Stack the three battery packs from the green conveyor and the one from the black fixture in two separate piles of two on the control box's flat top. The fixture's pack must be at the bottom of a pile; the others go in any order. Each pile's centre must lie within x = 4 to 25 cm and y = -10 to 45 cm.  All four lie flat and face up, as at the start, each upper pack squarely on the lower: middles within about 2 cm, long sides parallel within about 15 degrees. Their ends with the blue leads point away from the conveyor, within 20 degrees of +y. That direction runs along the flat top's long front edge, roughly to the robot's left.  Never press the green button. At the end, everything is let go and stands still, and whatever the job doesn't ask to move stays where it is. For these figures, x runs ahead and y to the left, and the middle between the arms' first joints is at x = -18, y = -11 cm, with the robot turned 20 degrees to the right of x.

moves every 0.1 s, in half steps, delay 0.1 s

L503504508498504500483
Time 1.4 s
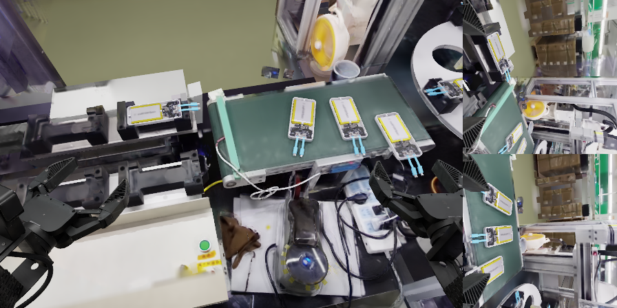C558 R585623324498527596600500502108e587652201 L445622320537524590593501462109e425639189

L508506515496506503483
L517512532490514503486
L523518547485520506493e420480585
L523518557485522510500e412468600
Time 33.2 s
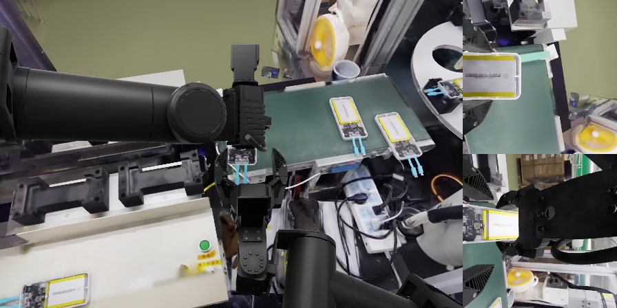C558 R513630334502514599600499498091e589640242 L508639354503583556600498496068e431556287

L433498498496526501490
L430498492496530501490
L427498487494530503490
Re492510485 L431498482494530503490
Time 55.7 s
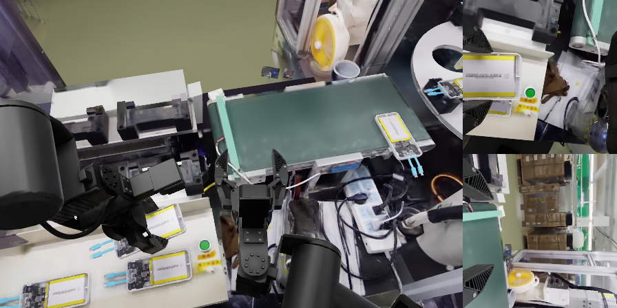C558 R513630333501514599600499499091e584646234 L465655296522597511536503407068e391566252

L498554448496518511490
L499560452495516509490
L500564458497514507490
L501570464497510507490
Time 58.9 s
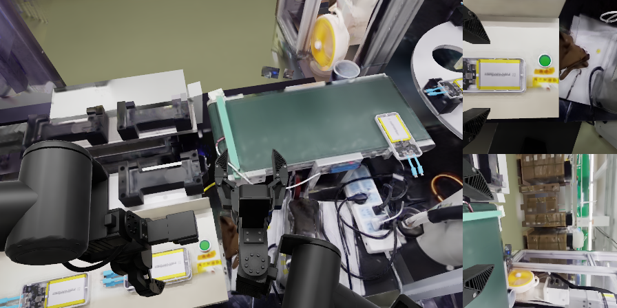C558 R513630333501514599600499499091e584646234 L465665283514599504520502402091e394566257

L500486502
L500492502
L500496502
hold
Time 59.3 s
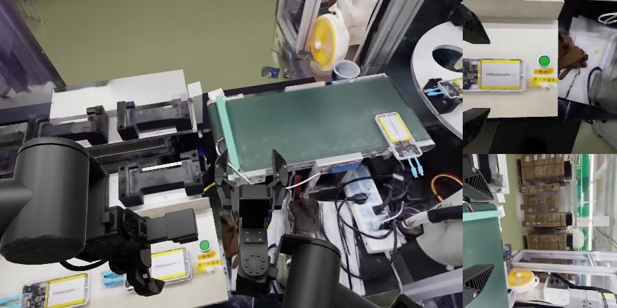C558 R513630333501514599600499499091e584646235 L465663283514599505520502402091e394565256

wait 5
R501498504e498500500
R504494512502500500500e498500502
R506486523505498495500e499498506
R510478537509498493500e498496510
R515472546511500490500e496494513
R521468556510500488500e494494515
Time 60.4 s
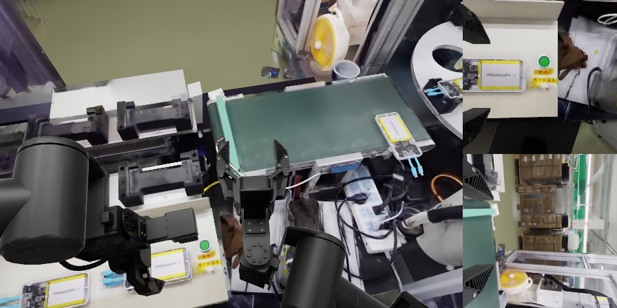C558 R514627339500509600600495500091e584645236 L465663283514599505520502402091e393565256

R526464563512498484500e496492517
R535464570511500482500e497490519
R542468577509502480500e495490521
R549470580507502479500e495488523
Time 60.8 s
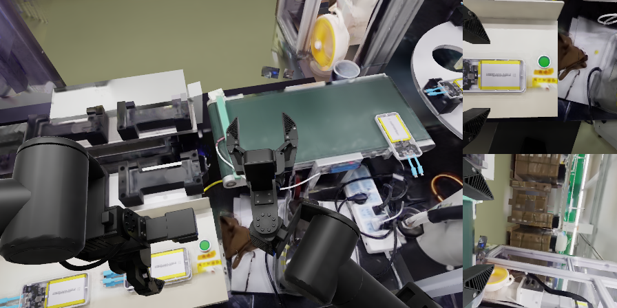C558 R519621352499502600599483501091e583643239 L465663283514599505520502402091e393565256

R559474582505502477500e495488523
R571478584501504478500e495486523
R583486582495506479500e496484525
R595492581490506477500e496484527
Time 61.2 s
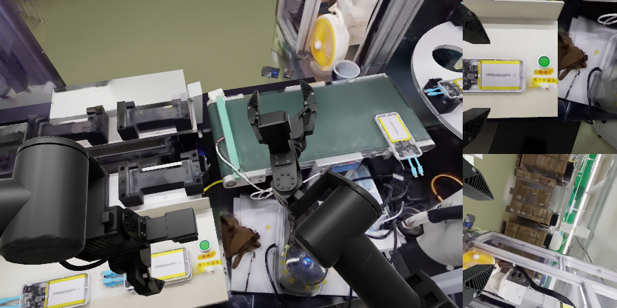C558 R531617369500500600594466500091e582641244 L465663283514599505520502402091e393565256

R607500577487508480500e496482525
R620510569483512482500e496482525
R626518558480512487500e496482525
R633528547474514492500e498482525
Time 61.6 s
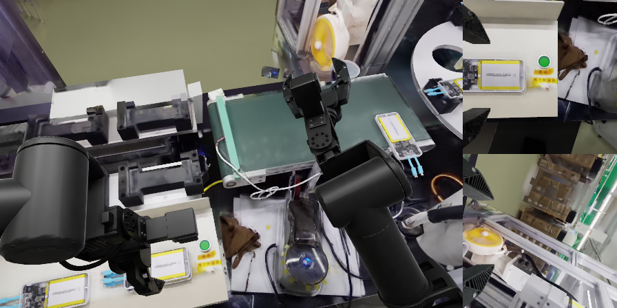C558 R553619384506511599588452500091e581637249 L465663283514599505520502402091e393565256

R637536534471514496500e496480525
R635540520470514501500e495480523
R632548506470516505500e497480523
R624552493469516509500e497480521
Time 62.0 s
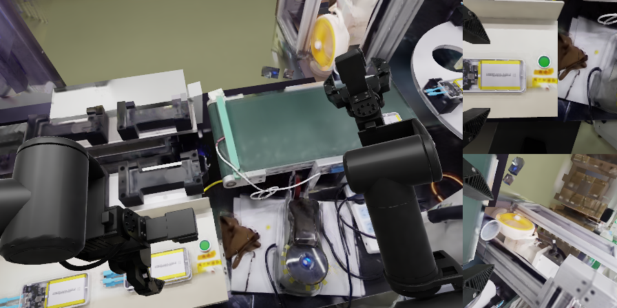C558 R580627389515532594586450503091e581634254 L465663283514599505520502402091e393565256

R614558479468516515500e497480521
R601556471470516519500e497482519
R587556462471516523500e497482519
R572554457473514524500e496482517
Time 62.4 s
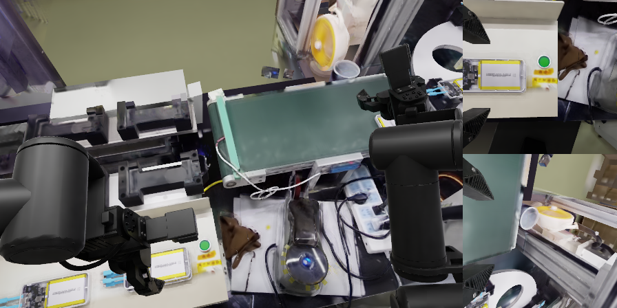C558 R602640384520554582591460504091e581630258 L465663283514599505520502402091e393565256

R558550455476514526500e496484515
R544548455478514528500e496484515
R532542457482512527500e498486512
R524536458486510524500e498488510
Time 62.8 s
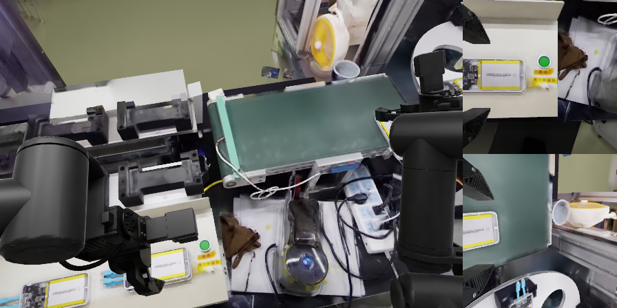C558 R613650375515571569597478501091e580626261 L465663283514599505520502402091e393565256

R514532461487510522500e497490509
R507528469487510522500e498488510
R504520475491508520500e498488510
R501514480494506515500e499494506
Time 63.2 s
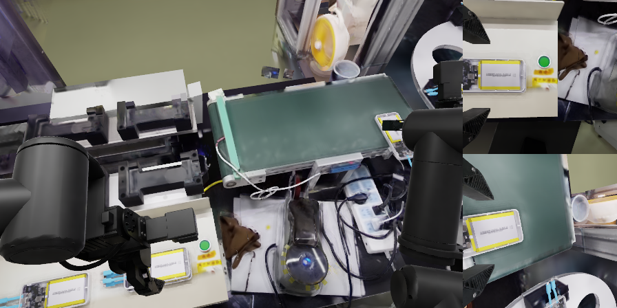C558 R616657368508579561600493496091e580624262 L465663283514599505520502402091e393565256

R498512484496504511500e498496502
R499506492497502507500e498496502
R499502496e498498502
hold
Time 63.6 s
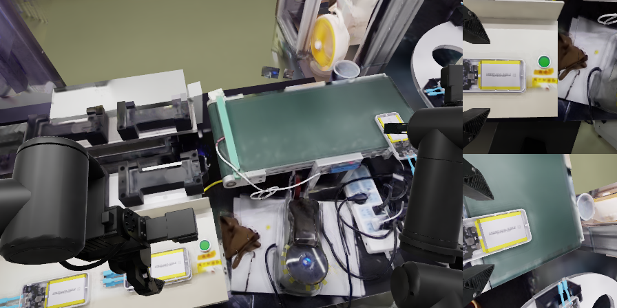C558 R616658365504581559600499494091e580624263 L465663283514599505520502402091e393565256

hold
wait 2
R500506500e499504496
R500516500504502499500e498516488
R502528500510502498500e498532474
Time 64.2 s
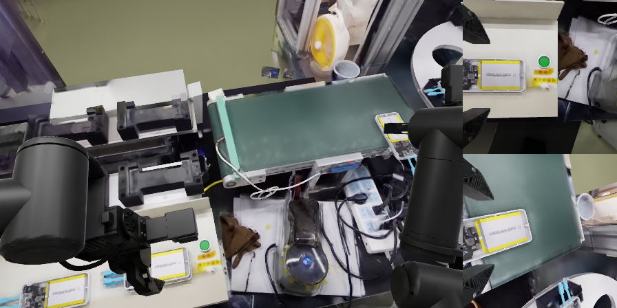C558 R616659365504581559600500493091e579624262 L465663283514599505520502402091e393565256

R502536498512504498500e499544464
R503538493514506498500e497546456
R507532491516506498500e496548450
R508528485516508500500e496546450
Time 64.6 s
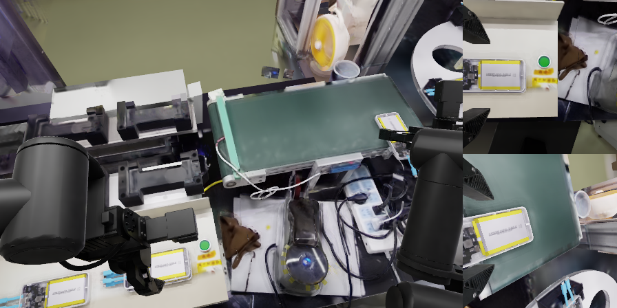C558 R616664366507574567600499490091e579632256 L465663283514599505520502402091e393565256

R506522483514510500500e497540452
R506514483510508498500e496530462
R504508489506506499500e498518476
R501504496e498508488
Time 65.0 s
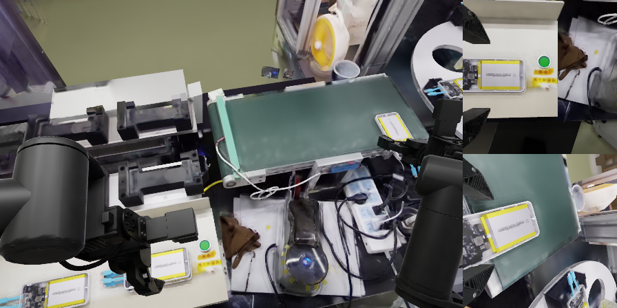C558 R617668363512568573599500484091e578639248 L465663283514599505520502402091e393565256

hold
hold
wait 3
R498500498500496500500e501502496
R487500494502488500500e500508490
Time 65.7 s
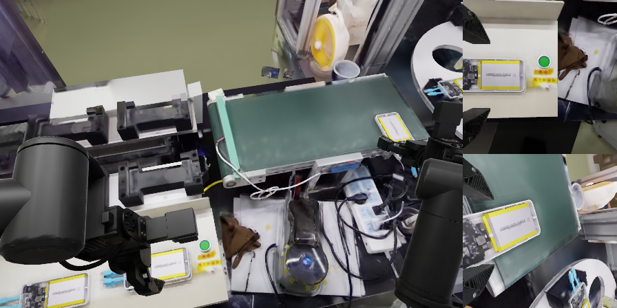C558 R617668363512567573599500484091e578640246 L465663283514599505520502402091e393565256

R478500487502482500500e497512482
R466502479500476500500e497514478
R464504477498476500500e495512481
R475504484498484500500e496508486
